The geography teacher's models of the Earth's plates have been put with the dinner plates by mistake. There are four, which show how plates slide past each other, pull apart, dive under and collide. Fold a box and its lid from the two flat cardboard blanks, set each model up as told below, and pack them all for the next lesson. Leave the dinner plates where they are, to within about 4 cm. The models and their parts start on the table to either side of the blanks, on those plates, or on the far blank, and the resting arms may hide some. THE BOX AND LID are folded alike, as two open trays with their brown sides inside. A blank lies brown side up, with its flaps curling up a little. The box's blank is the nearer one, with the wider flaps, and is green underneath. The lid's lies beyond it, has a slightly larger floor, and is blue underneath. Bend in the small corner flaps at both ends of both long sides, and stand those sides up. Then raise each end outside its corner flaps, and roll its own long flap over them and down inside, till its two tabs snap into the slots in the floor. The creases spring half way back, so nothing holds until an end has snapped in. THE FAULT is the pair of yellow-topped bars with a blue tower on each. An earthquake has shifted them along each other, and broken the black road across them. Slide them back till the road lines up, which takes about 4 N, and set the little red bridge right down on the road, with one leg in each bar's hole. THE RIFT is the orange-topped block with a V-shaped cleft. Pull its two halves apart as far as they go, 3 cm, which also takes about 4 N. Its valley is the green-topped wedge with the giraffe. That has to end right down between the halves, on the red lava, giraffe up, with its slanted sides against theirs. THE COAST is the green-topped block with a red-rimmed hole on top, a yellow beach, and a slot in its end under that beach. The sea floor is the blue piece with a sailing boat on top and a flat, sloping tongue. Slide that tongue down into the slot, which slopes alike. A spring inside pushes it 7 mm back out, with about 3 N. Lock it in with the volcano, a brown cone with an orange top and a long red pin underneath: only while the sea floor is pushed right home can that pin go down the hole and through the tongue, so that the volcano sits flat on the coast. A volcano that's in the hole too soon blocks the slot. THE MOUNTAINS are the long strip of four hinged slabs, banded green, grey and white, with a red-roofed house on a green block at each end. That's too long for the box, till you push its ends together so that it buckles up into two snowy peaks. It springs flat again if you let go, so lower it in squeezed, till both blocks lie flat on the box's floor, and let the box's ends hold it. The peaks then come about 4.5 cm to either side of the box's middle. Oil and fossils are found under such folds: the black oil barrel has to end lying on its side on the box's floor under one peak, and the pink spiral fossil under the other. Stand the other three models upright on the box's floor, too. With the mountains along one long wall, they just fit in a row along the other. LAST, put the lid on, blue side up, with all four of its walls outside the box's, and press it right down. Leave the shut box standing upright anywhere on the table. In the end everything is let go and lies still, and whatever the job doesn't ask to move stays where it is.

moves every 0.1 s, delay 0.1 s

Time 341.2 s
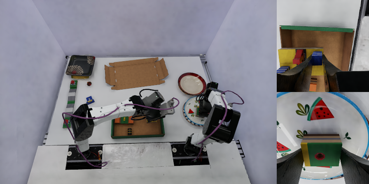C559 R606731352532595498470508405062 L534713334555583503506499400018

L508475489500505489490
L508475489500505489490
L508475489500505490490
L508475489500505490490
L508475489500505490490
L508475489500505490490
L508475489500504490490
L507477490500504490490
L506482492500503492490
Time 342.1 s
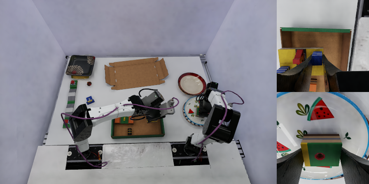C559 R606731352532595498470508405062 L534710333558581502505499400018

L505491493500503495490
L504496493499502497490
L503497493499502497490
L503497494499502497490
L503497494499502497490
L503496494500502497490
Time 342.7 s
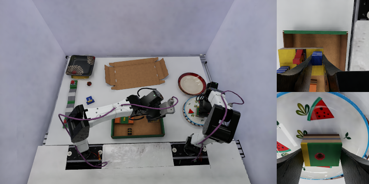C559 R606731352532595498470508405062 L535707332561579501503499400018

L503496494500502497490
L503496495
L503496495
L503496495500502497490
L503496495500502497490
L506505492500502496490
L508514490500503495490
L508522490500502496490
L509524492500502496490
L511523498500501495490
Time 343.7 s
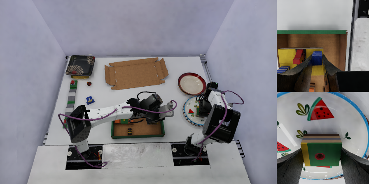C559 R606731352532595498470508405062 L535714330561579500501499400018

L512524503500500495490
L510520503500500496490
L510522505
L508523507
L507524508
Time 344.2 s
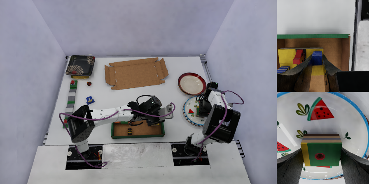C559 R606731352532595498470508405062 L537719330565576501501501400018

L505523506
L503521505
L502520504
L502519503
L501521502
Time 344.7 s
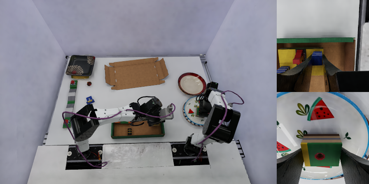C559 R606731352532595498470508405062 L538723331565576501500501400018

L501522502
L500520502
L501517502
L501514502
L501512502
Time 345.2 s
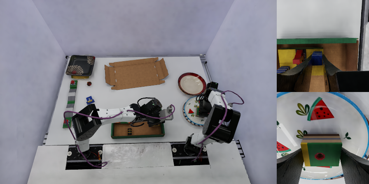C559 R606731352532595498470508405062 L539725331565576501500501400018

L500512502
L499513501
L499513501
L499513502
L499513501
L499513501
L499513501
L499513501
L499513501
L499512501
L499508501
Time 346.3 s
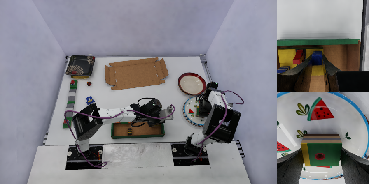C559 R606731352532595498470508405062 L538728332565576500500500400018

L500503500
hold
hold
R496477499499494500490 L500501500500500501514
R491454499499489501490 L500501500500500501509
R484447498498481502490 L500501500500500501508
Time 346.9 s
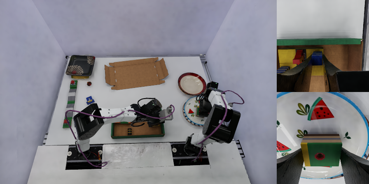C559 R606727352532595499472509405062 L539728332565576500500500400028

R476452494497474503490
R466473487493469505490 L500495500
R461488483490466506490 L499489500
R460495486490464507490 L499479500
R461496490493462506490 L500468500
